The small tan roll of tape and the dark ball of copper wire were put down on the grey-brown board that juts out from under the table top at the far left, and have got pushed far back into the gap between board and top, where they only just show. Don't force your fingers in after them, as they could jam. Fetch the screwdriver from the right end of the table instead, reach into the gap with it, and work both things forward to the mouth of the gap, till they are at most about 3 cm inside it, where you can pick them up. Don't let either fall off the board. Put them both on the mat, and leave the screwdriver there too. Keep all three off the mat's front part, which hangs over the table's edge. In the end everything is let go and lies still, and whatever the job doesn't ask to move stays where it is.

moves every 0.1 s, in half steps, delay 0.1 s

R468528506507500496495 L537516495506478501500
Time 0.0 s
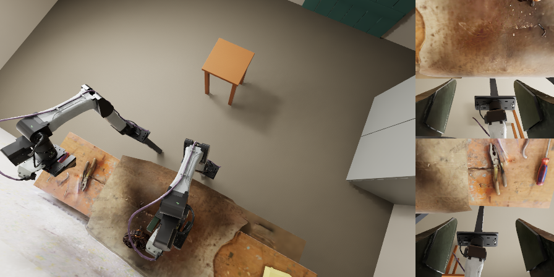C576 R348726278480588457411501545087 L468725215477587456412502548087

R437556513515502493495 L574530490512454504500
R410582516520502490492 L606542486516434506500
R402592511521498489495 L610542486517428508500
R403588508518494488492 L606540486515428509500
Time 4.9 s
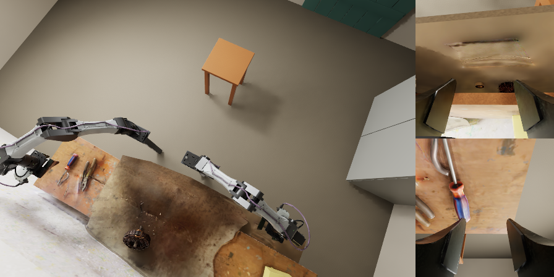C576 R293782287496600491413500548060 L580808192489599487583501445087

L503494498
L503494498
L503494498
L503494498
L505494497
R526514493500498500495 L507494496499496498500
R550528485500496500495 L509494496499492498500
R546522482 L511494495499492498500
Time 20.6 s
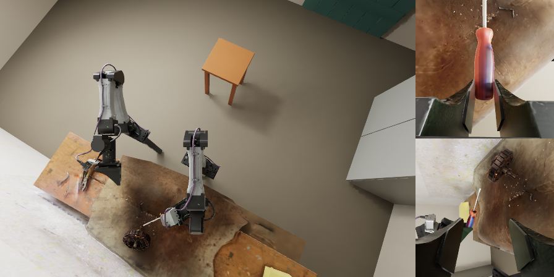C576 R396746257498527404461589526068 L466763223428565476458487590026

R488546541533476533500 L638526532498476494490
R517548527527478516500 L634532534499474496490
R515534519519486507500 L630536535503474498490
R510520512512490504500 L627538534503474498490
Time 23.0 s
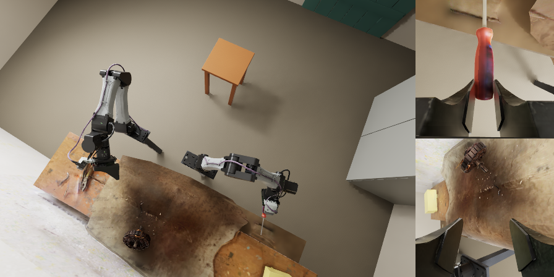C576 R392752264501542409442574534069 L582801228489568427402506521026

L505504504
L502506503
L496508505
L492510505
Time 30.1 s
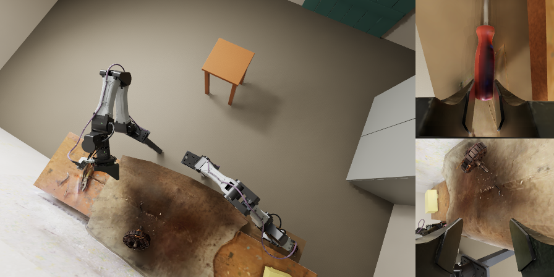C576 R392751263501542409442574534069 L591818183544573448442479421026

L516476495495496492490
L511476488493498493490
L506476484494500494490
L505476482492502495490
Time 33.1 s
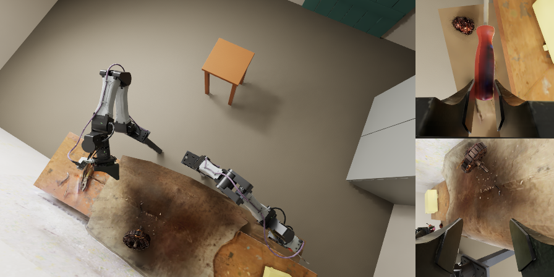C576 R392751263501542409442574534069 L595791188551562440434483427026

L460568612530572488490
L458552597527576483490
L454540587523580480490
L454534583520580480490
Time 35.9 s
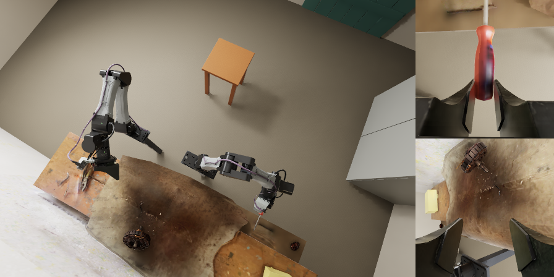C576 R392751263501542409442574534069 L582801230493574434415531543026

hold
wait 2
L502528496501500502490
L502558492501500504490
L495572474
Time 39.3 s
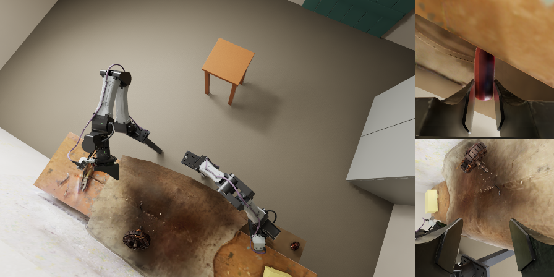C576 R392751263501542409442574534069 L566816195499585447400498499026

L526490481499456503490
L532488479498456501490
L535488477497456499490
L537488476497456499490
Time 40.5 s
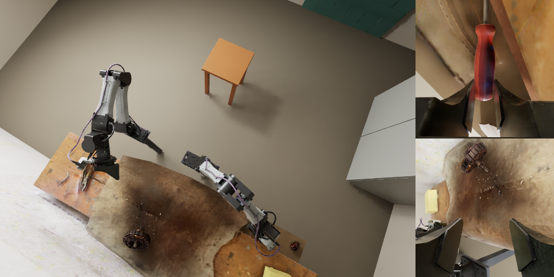C576 R392751263501542409442574534069 L567816193513587452419481445026

L553488497503464479490
L561486510503472479490
L562486515501480480490
L559484514500486481490
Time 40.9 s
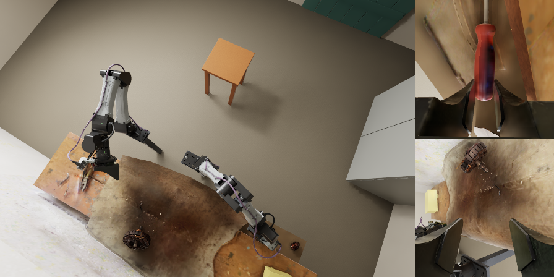C576 R392751263501542409442574534069 L568816193521588456426485435026

L556484509499490484490
L552484507497492485490
L547484503497496485490
L547484503497496485490
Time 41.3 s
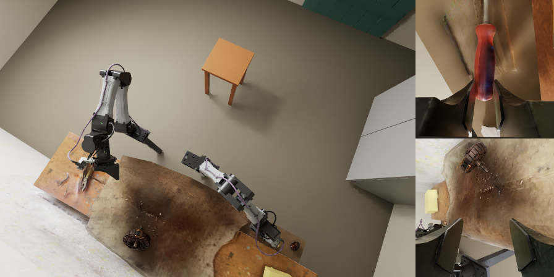C576 R392751263501542409442574534069 L572817197524588458429487431026

L547484503497498485490
L547484503497498485490
L542484499497500485490
L539484494497502485490
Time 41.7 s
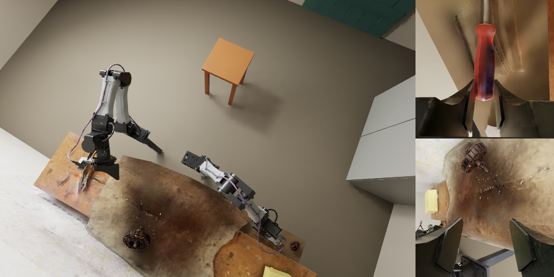C576 R392751263501542409442574534069 L574817198524588459430487430026

L535484492497502485490
L534484490497502485490
L534484490497502485490
L534484490497502485490
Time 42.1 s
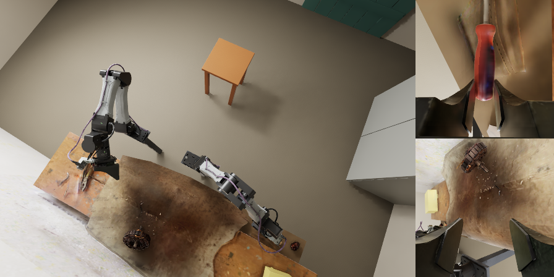C576 R392751263501542409442574534069 L574817199525588459430487430026

L533484488497502488490
L531484489497500488490
L527486490496498491490
L515492493497498492490
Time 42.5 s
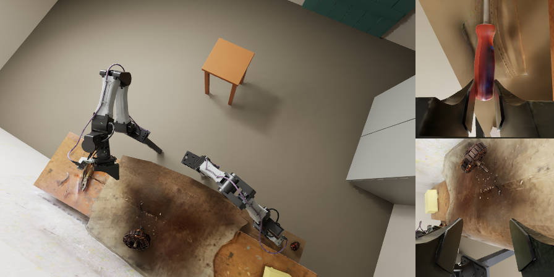C576 R392751263501542409442574534069 L577815198527587458429489431026

L505496497
hold
hold
L496500501
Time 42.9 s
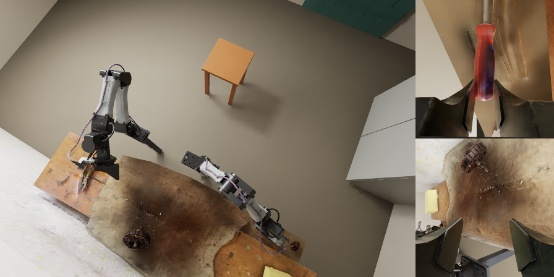C576 R392751263501542409442574534069 L579815197530585457429490431026

L496500501
L496500501
L496500501
L496500501
L496500501
L497502502
hold
hold
L497500502
L497500502
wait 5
L487478509
L474458515
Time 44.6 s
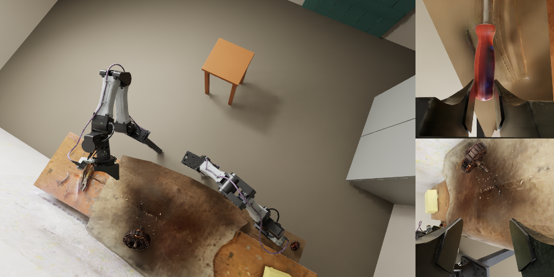C576 R392751263501542409442574534069 L579815198529586458429490430026

L481418522
L497374521
L487352525
L467350533
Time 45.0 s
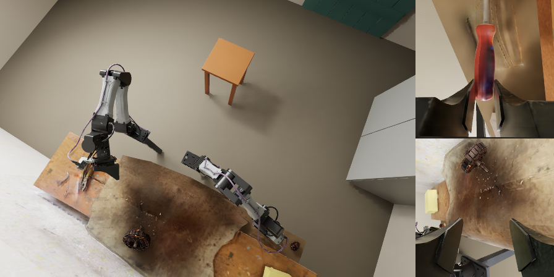C576 R392751263501542409442574534069 L576809201529586458429490430026

L439360538501502502490
L415374541502504503490
L381408530506510506490
L351438513508518505490
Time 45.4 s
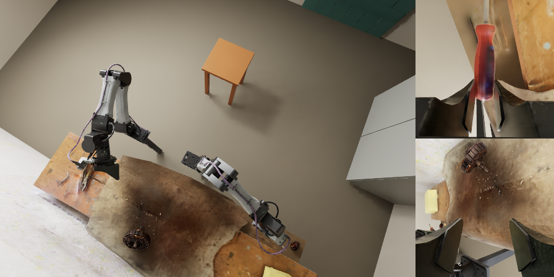C576 R392751263501542409442574534069 L570783205533583455428491431026

L333472492508524505490
L330490481507526503490
L339498476504526499490
L347498473502524496490
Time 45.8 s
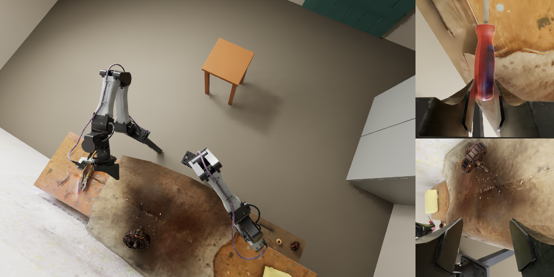C576 R392751263501542409442574534069 L546778202526584452419492442026

L352494470500522493490
L357490464496522491490
L362488461495520492490
L364488460492518491490
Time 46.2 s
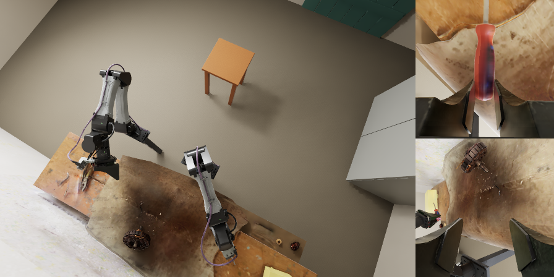C576 R392751263501542409442574534069 L516780197517585450408495461026

L365486457492518491490
L362488453490518492490
L372502454492516491490
L381512449491512494490
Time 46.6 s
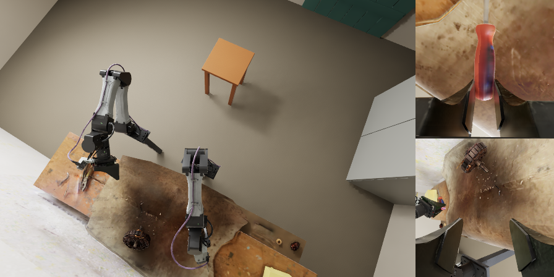C576 R392751263501542409442574534069 L491780192511584447403498477026

L401530454491504494490
L417540461491498497490
L433550467489494498490
L440558474490492499490
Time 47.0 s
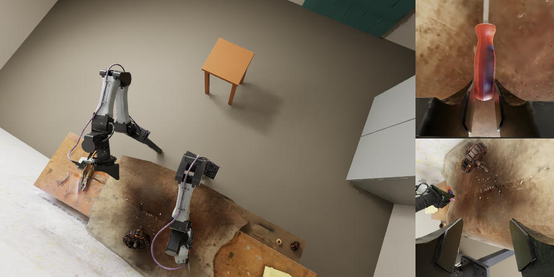C576 R392751263501542409442574534069 L475786190509584447401501485026

L461558480490492499490
L480558487493492500490
L496536486493492500490
L501516483493492500490
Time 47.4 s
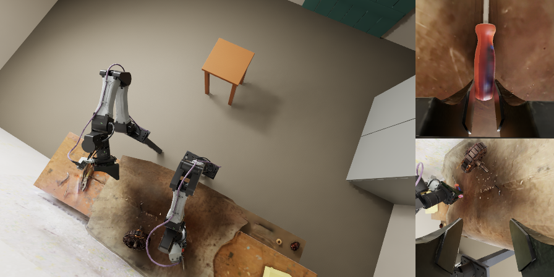C576 R392751263501542409442574534069 L467796189509583445401501485026

L499504484494494499490
L500504486496496498490
L501506490
L501506490
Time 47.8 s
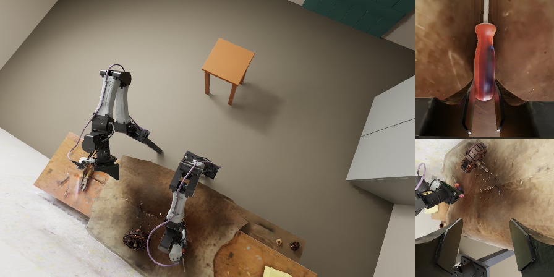C576 R392751263501542409442574534069 L467797188510582444401500483026

L500504493
L498500494
L498500497
L498498497
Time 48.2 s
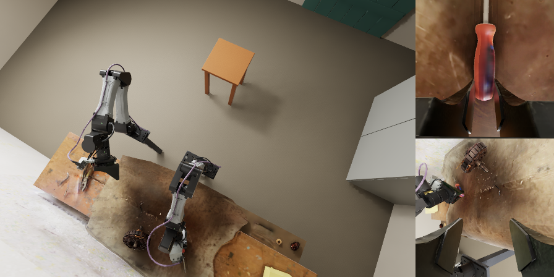C576 R392751263501542409442574534069 L467798187511582443402501482026

L498498497
hold
hold
hold
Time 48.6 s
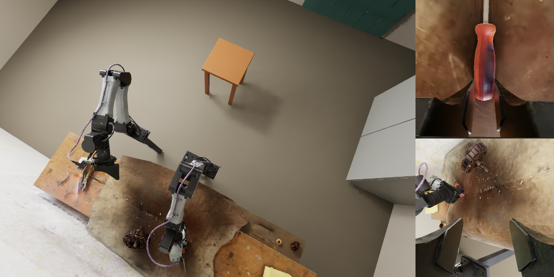C576 R392751263501542409442574534069 L467798187511581443402501482026

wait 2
L498500501500500500528
L498498501500500500528
L498498501500500500525
hold
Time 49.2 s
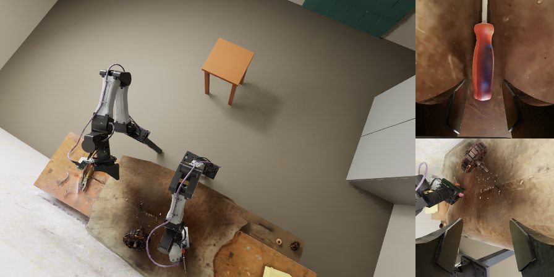C576 R392751263501542409442574534069 L467798186511581443402501482052

L502502503
L502502503
L503502505
L502502503
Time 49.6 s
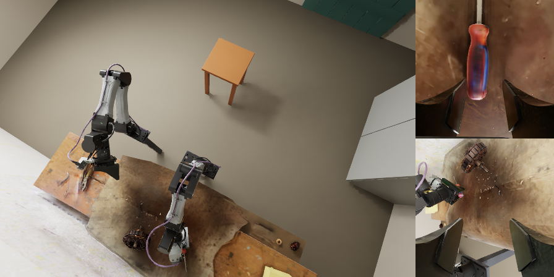C576 R392751263501542409442574534069 L466797186511581443402501482053

L502502503
L503462515
L502422525
L546406530497500499500
L587400524488500500500
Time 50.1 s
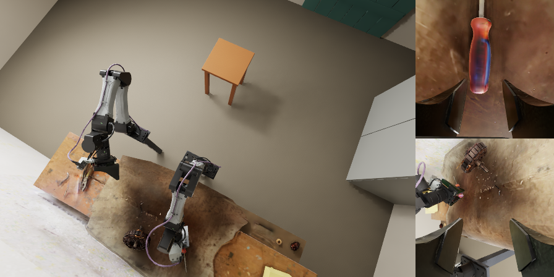C576 R392751263501542409442574534069 L467794188512582444402502482053

L632436524488502500500
L659482532495506496500
L656508535498514494500
L645504521491520497500
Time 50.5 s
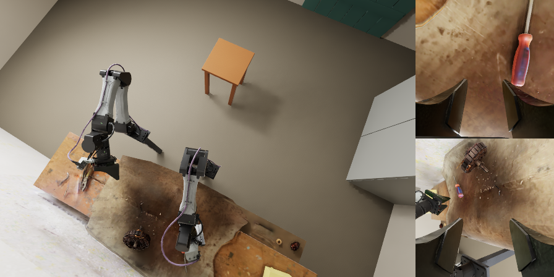C576 R392751263501542409442574534069 L489784192516579441403501474053

L638488506482524498500
L635480498477526498500
L634478494476528496500
L633480495476528496500
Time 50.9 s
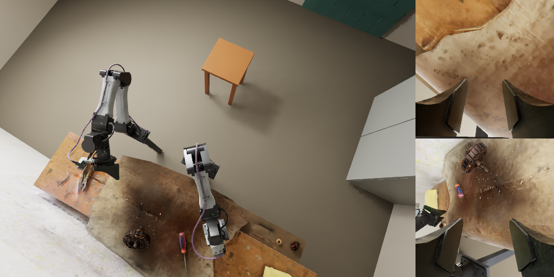C576 R392751263501542409442574534069 L516785196518578440404501472053

L633486492478528495500
L635488488477528494500
L640480481474528493500
L644474480473528491500
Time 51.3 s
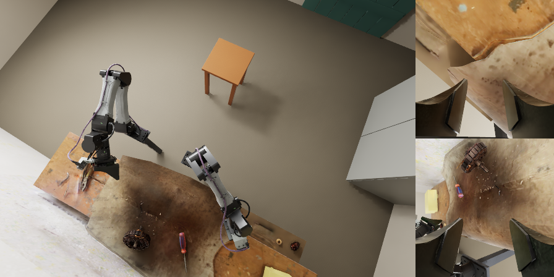C576 R392751263501542409442574534069 L541786200516575436404499474053

L643476478473528491500
L642484480475526490500
L630504475478526493500
L621520469482524495500
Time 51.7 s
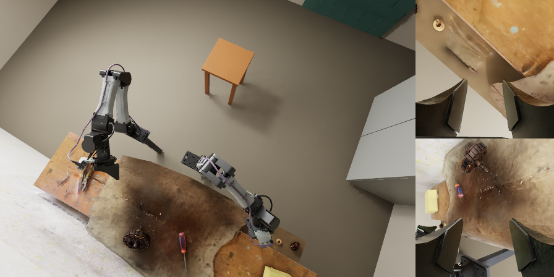C576 R392751263501542409442574534069 L568785199517568429403499477053

L603540460486522497500
L589554454487520499500
L577566450490516499500
L572572446491514501500
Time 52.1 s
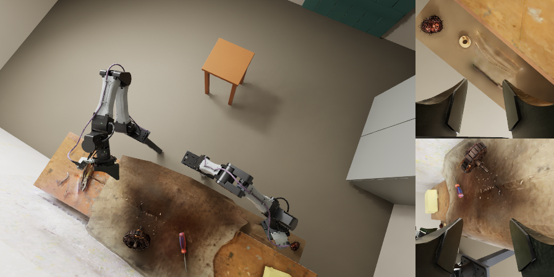C576 R392751263501542409442574534069 L587793193515565426402500481053

L574572445492512498500
L576572444492512498500
L548546464492510498500
L518526484494510502500
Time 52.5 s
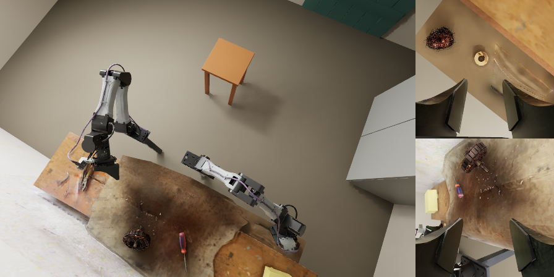C576 R392751263501542409442574534069 L600805184514564425402501482053

L496506501495510503500
L497498499494510502500
L497498499494508502500
L496500501494508502500
